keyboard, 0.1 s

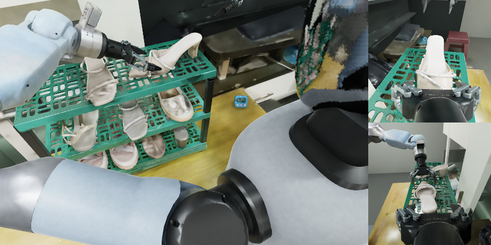R 80 292 727, -78 53 -33, -39 0 92, 87. L -98 409 621, 70 56 45, 54 0 -84, 102. Camera 887, 0 75 66, 100 0 0

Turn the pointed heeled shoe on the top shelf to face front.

L> d2 f2 w2
